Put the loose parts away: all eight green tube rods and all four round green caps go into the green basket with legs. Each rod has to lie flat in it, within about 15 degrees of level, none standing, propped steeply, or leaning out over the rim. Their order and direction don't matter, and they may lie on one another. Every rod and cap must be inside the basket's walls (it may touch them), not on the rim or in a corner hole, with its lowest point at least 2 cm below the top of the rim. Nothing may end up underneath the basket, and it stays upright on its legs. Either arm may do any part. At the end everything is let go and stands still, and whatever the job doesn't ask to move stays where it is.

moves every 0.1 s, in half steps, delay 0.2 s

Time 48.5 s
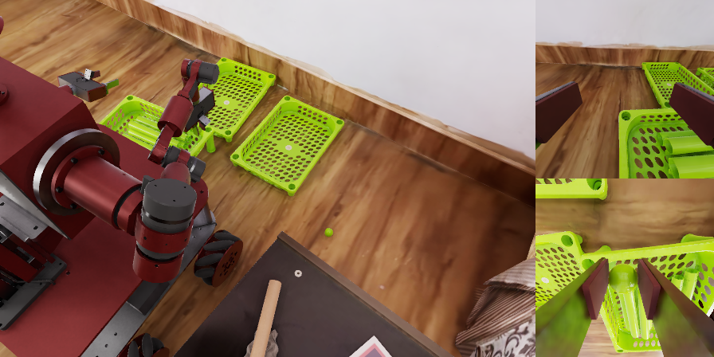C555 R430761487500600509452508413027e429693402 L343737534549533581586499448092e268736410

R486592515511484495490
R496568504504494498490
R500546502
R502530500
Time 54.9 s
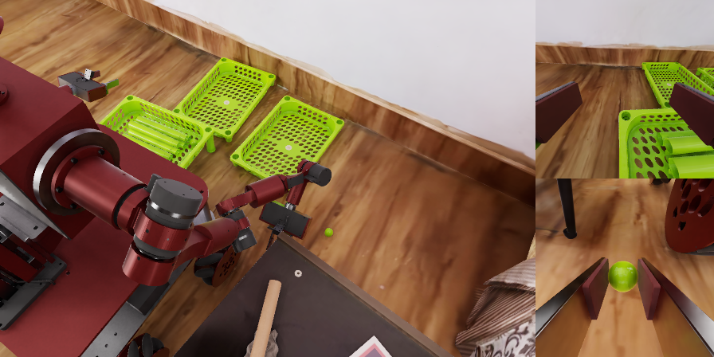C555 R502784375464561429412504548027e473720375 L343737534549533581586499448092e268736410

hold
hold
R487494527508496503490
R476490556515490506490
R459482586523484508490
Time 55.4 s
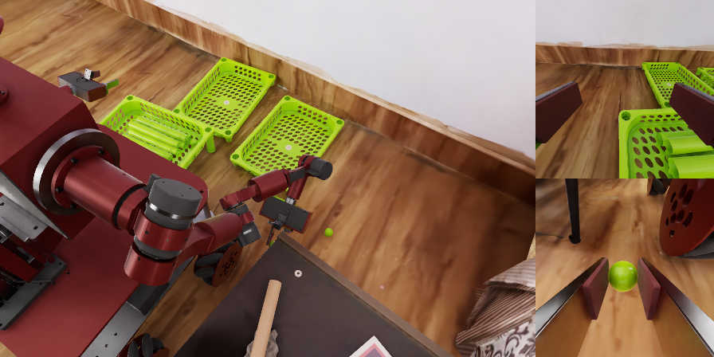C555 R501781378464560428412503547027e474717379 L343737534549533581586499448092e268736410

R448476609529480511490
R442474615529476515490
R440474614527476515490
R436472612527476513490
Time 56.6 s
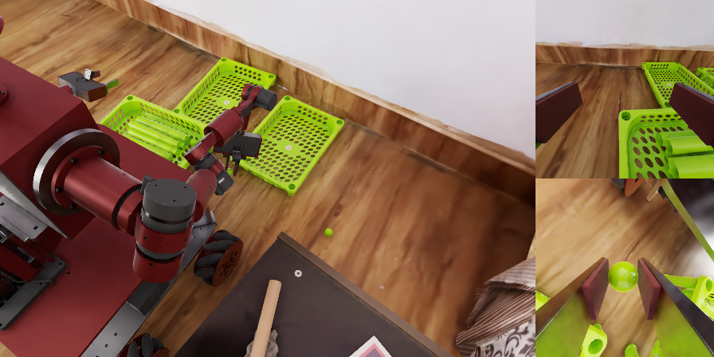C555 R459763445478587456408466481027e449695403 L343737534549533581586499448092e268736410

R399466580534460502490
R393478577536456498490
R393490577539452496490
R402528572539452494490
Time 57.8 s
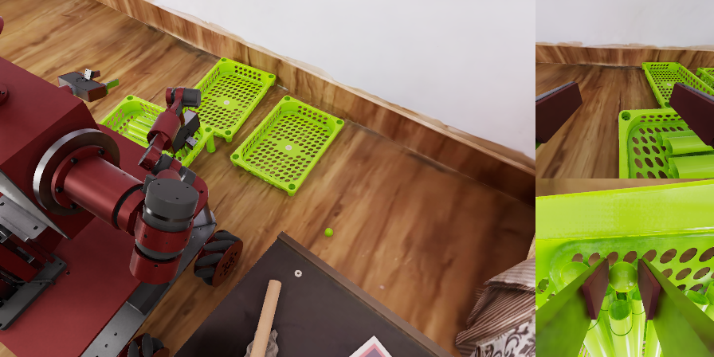C555 R419783478500600503449503414027e424695399 L343737534549533581586499448092e268736410

hold
hold
hold
R500500500500500498515
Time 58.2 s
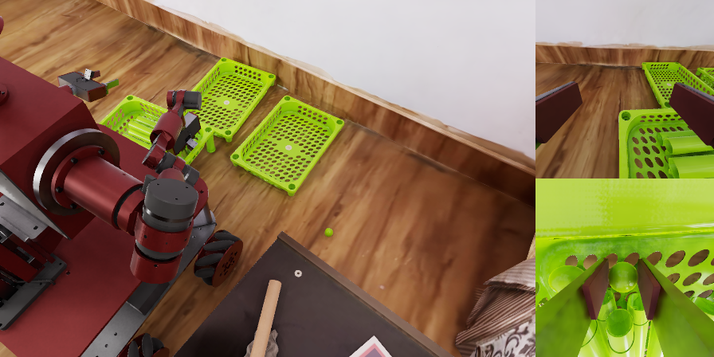C555 R419785479500600503449503414027e426694400 L343737534549533581586499448092e268736410

R500500500500500498515
R500500500500500500510
hold
hold
hold
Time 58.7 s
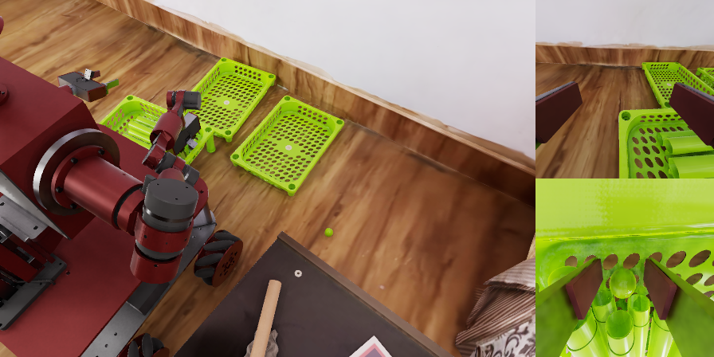C555 R419785479501600503449503414042e426695400 L343737534549533581586499448092e268736410

R504470500
R506438499
R520406498498506504500
R535384496493510505500
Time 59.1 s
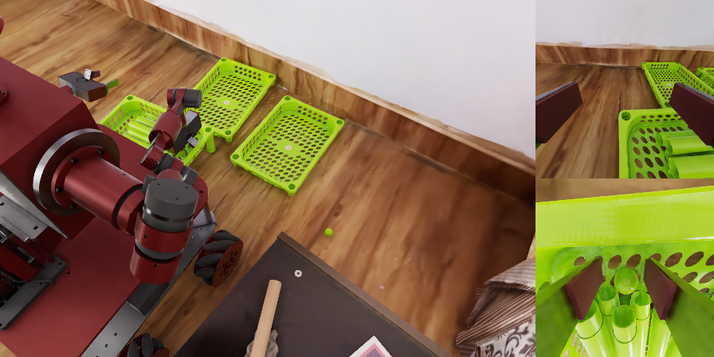C555 R420779479501600503449503414042e424694399 L343737534549533581586499448092e268736410

R556390488491514505500
R580400484489518505500
R597422472487522505506
R610442463487524505506
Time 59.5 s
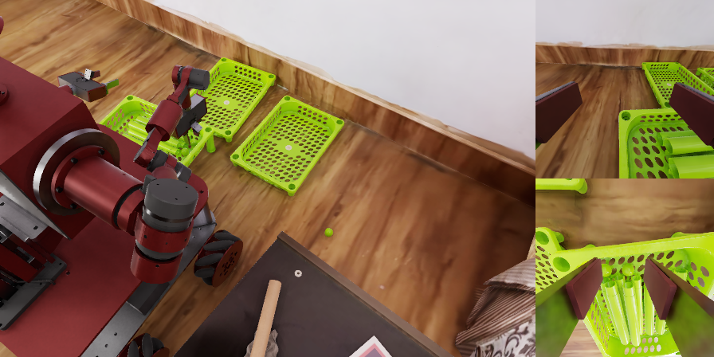C555 R431756475496600496441495420042e424691401 L343737534549533581586499448092e268736410

R617462456487524505505
R620478450488526503500
R619490444488526501505
R619498438488526501500
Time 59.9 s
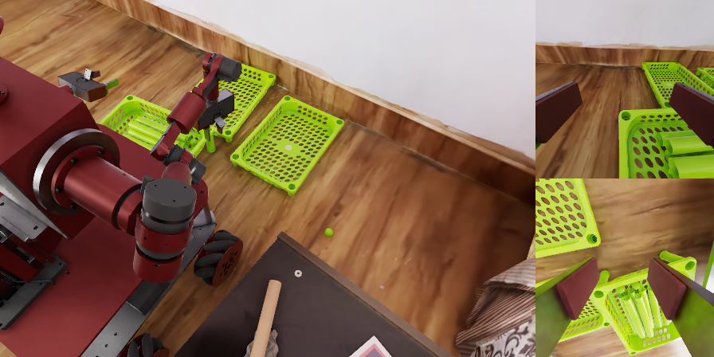C555 R453747468492599489429486431050e433691404 L343737534549533581586499448092e268736410

R614506434490528501500
R612512429490528499500
R605518421488528499500
R599522416488528497500
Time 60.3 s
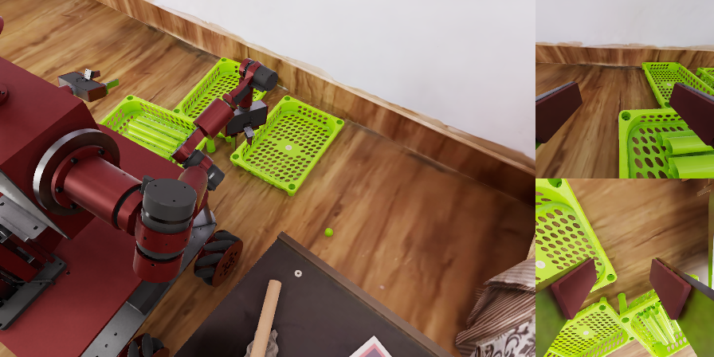C555 R478747454489598483416481448054e446695403 L343737534549533581586499448092e268736410

R594526411490530495500
R588528405490530495500e552544461
R583532400490530495500e549546455
R581536396493532493500
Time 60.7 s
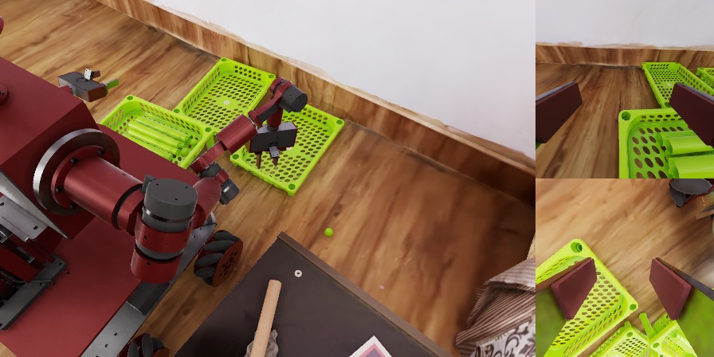C555 R501753433487596477406480472054e458704396 L343737534549533581586499448092e268736410

R573538395493534493500
R570540393491534491500
R566542392491536491500
R561544394493536491500
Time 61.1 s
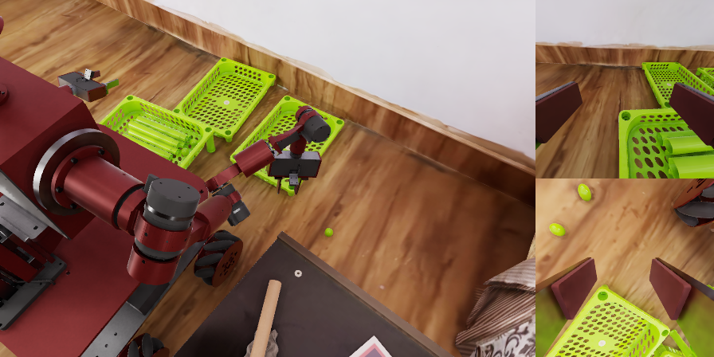C555 R517760410486596475401484498054e467713386 L343737534549533581586499448092e268736410

R561550394493540487500
R561556396491544487500
R554568407491544487500
R547580418494544485500
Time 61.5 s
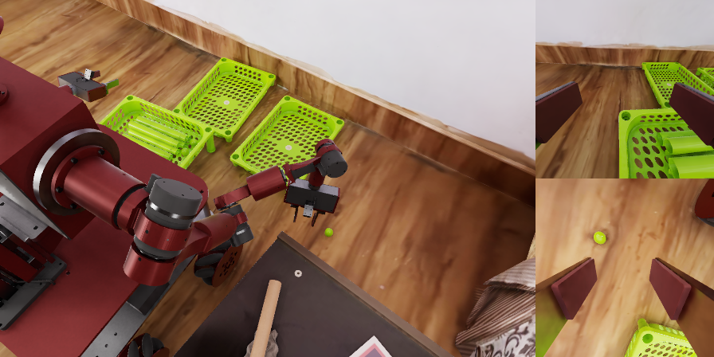C555 R531771387486595473405494529054e472720376 L343737534549533581586499448092e268736410

R524572448497528492500
R505560474498514498500
R501532490498506498500
R500508498
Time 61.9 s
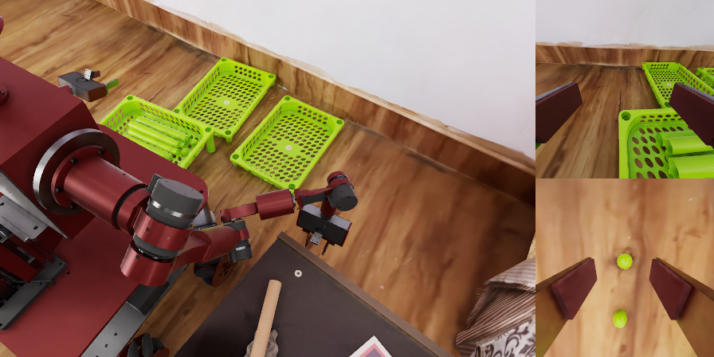C555 R537786375487595473414502550054e474723369 L343737534549533581586499448092e268736410

hold
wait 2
R498528498500514498500
R496556498503528494500
R496556496502516496500
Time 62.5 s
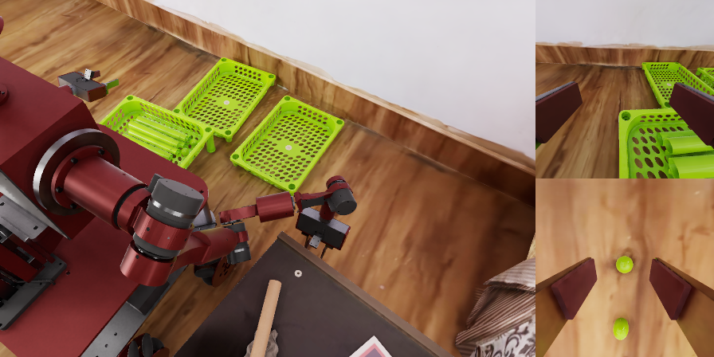C555 R537790375487595473416504555054e473724368 L343737534549533581586499448092e268736410

R495548493
R497536494
R499526494
R498514496500500500460
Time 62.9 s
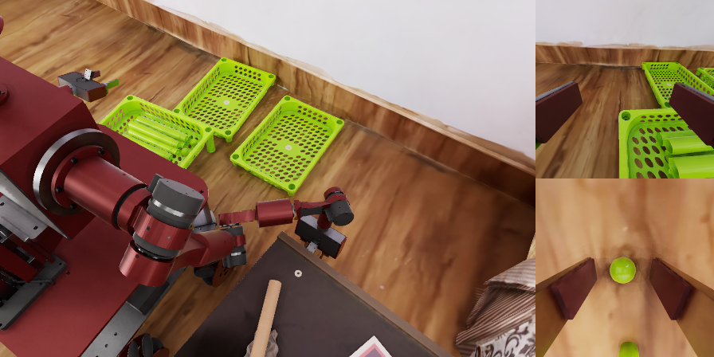C555 R536800374486596475420504560054e472725366 L343737534549533581586499448092e268736410

R498504500500500500460
R500500500500500500470
R500500500500500500473
R500500500500500500473
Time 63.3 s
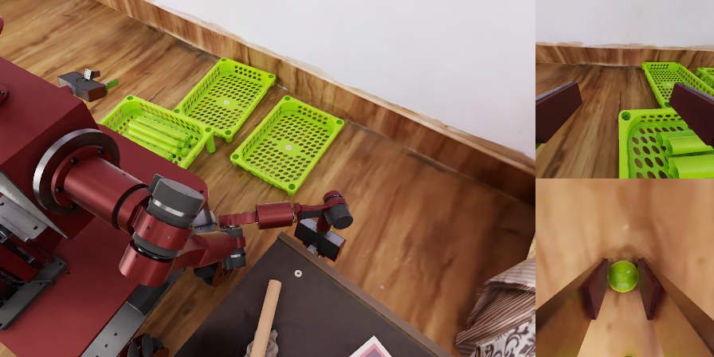C555 R536802373486596475420504560028e472725365 L343737534549533581586499448092e268736410

R500500500500500500473
R500480502
R500462502498500500490
R501442510492500501490
R500424520487500505490
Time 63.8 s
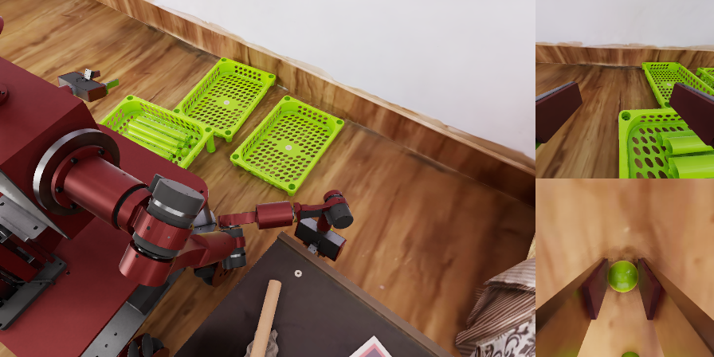C555 R536800373486596475421505561028e473725366 L343737534549533581586499448092e268736410

R501432524487500505490
R501448524488500503490
R501472514492500501490
R502492504
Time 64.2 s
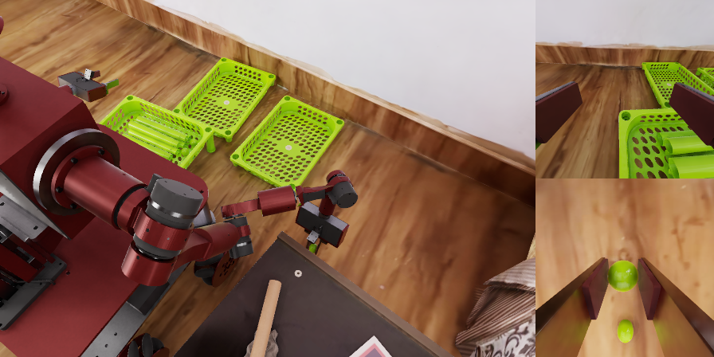C555 R536785378484593466420508560028e475721372 L343737534549533581586499448092e268736410

hold
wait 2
R481492526502492502490
R462484554505484507490
R441474584505476511490
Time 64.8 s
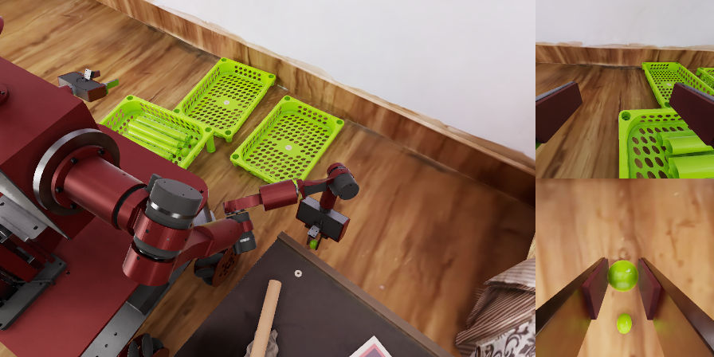C555 R536783379484592464420509559028e476719375 L343737534549533581586499448092e268736410

R427468601505472511490
R420466606505470513490
R416466608503468514490
R414466606503468514490
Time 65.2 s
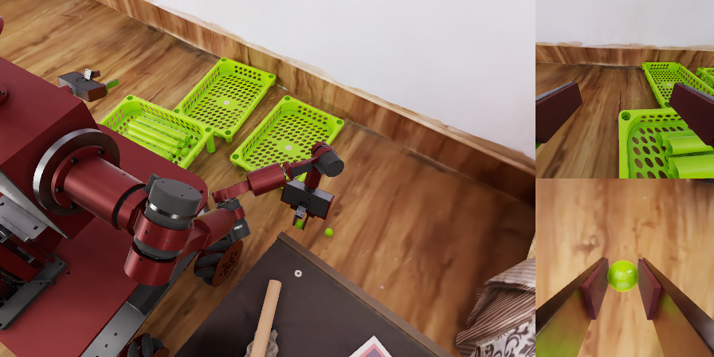C555 R520777400483592465409499541028e468714384 L343737534549533581586499448092e268736410

R413466603502470516490
R411466601504470515490
R407466599504470515490
R402466594504470515490
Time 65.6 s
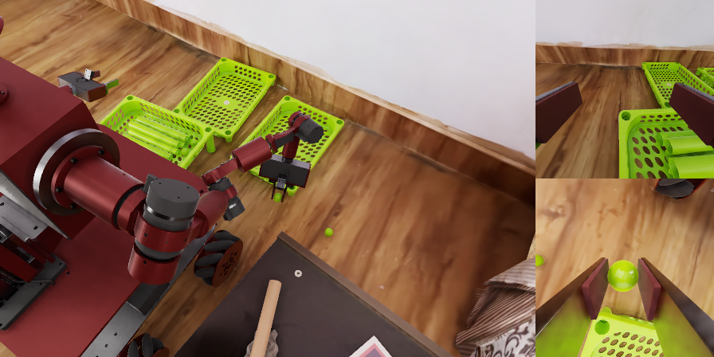C555 R502770423481591462403488519028e461706394 L343737534549533581586499448092e268736410

R398468588507468513490
R393468581511468511490
R388466575511468511490
R380468566513468511490
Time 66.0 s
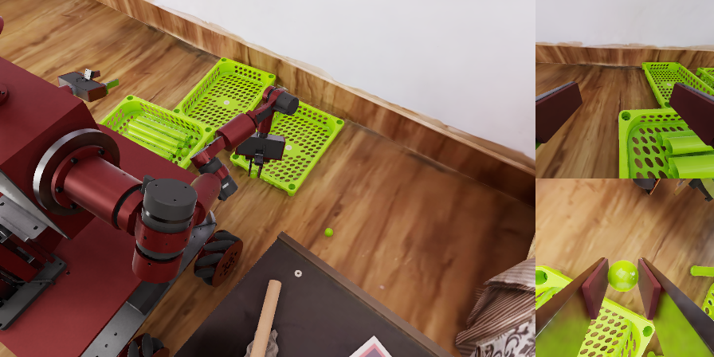C555 R480763442481591462403477495028e453697402 L343737534549533581586499448092e268736410

R377470557515466510490
R372474547517464508490
R369478542519464506490
R365490538520462504490
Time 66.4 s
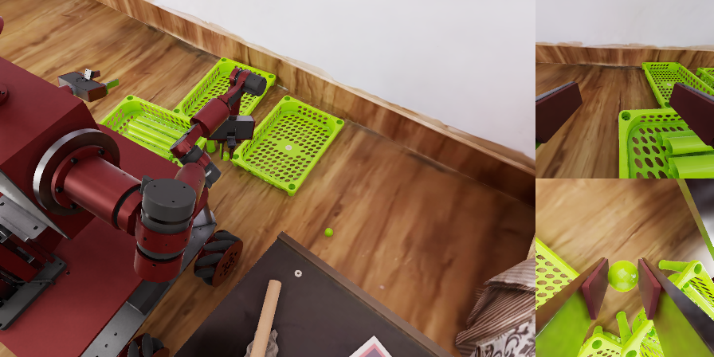C555 R454756455483593468409473468028e439691405 L343737534549533581586499448092e268736410

R364500534522458504490
R374532533524456503490
R386562534524454499490
R419592526518464498490e482524478
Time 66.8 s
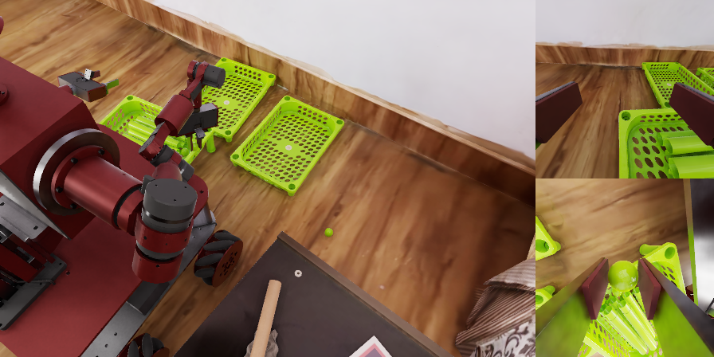C555 R425757463489597480425479437028e423690401 L343737534549533581586499448092e268736410

R452612519514474499490e515530488
R479596510508484499490
R495568506504494498490
R500546502
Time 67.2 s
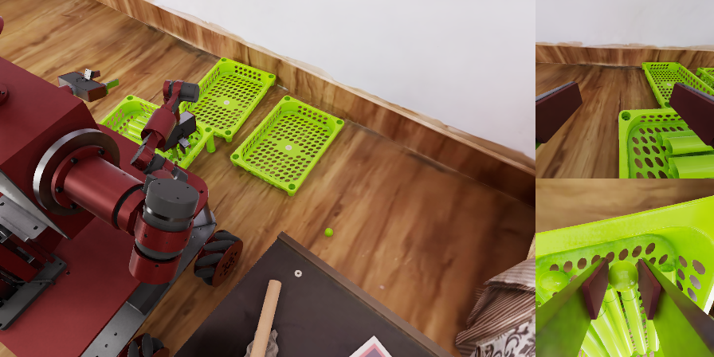C555 R413778467494599489440488421028e420694398 L343737534549533581586499448092e268736410

R500532500
R500516500
hold
hold
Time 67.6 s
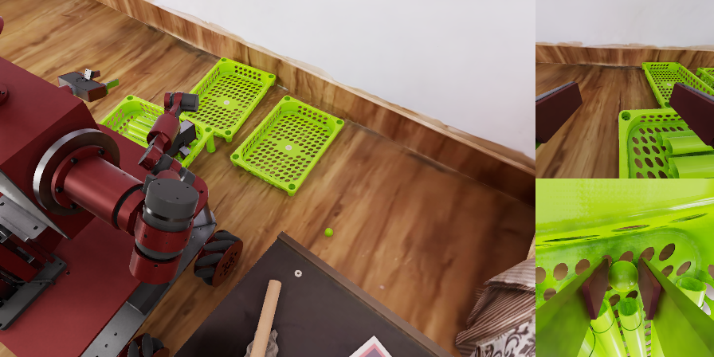C555 R413786467495599489441488420028e424695399 L343737534549533581586499448092e268736410

hold
R500500500500498500514
R500500500500498500514
R500500500500500500509
hold
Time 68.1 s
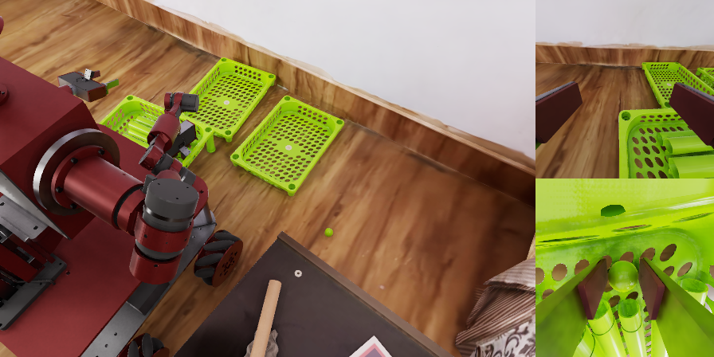C555 R413786467495599489441488420041e424695399 L343737534549533581586499448092e268736410

hold
hold
R502466504
R501434506498502500500
R517406514496514500500
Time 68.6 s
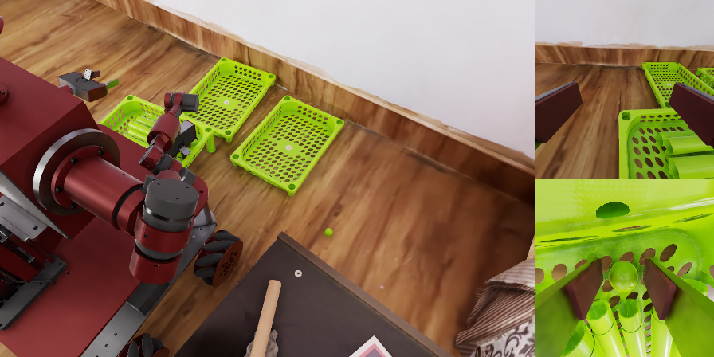C555 R414783468495599490441489420041e424693400 L343737534549533581586499448092e268736410

R532386521492522499500
R575408516490530499500
R612438506490536497500
R630466492490536495507
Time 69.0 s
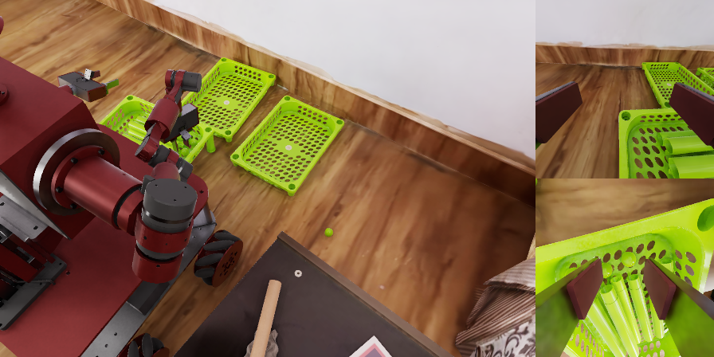C555 R419765471493599486432485428041e424689402 L343737534549533581586499448092e268736410

R633486482493534493507
R635498474493532493505
R632504468495530493500
R631510460495532493500
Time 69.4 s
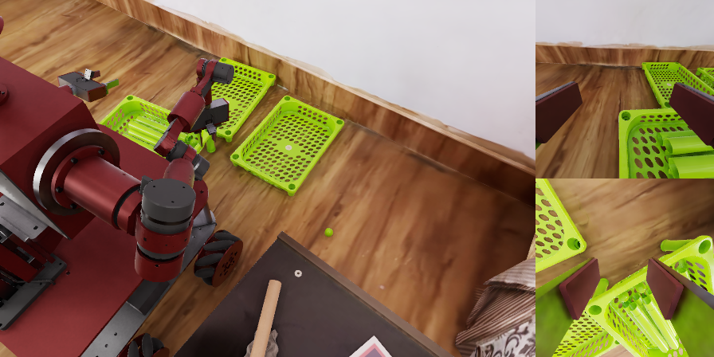C555 R446758469493598482415484449049e435689406 L343737534549533581586499448092e268736410

R627510455497532494500
R624514449497532492500
R625516443497532492500
R619518436499532492500
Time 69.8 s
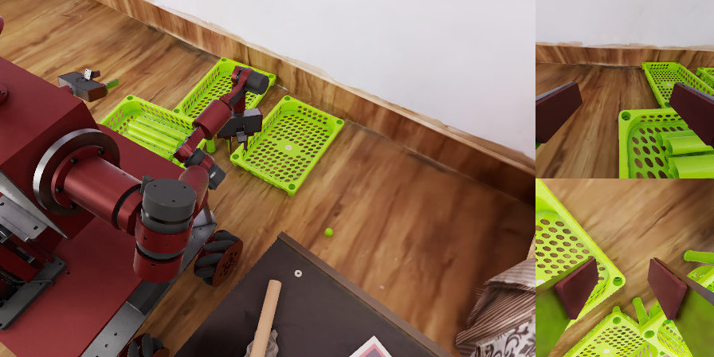C555 R477760458494598480404488475050e448696403 L343737534549533581586499448092e268736410

R614518430499534490500
R611518423499534490500
R607520419501534490500e546542461
R604522414503536490500e543544456
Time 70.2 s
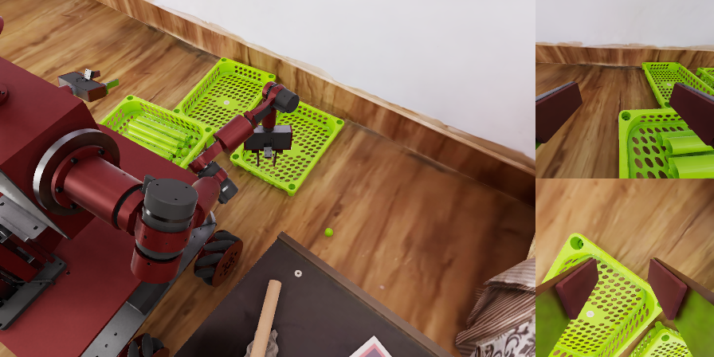C555 R502763444495598481400495499050e457703397 L343737534549533581586499448092e268736410

R602524410503536490500
R598526410503538488500
R596528408503540488500
R596532408505542488500
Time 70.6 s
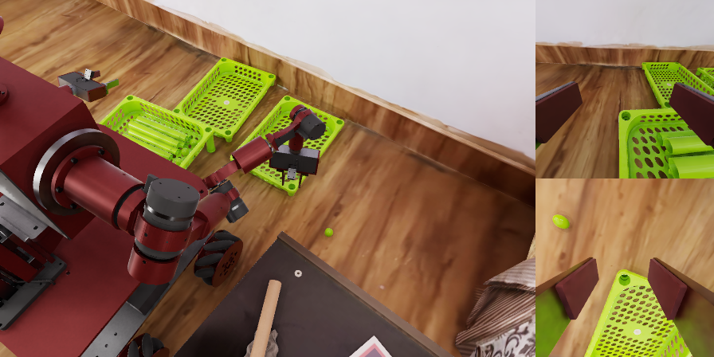C555 R521767427498599483403502523050e465710389 L343737534549533581586499448092e268736410

R596536410509546489500
R589550419511552487500
R584562428511554487500
R553562455507536493500
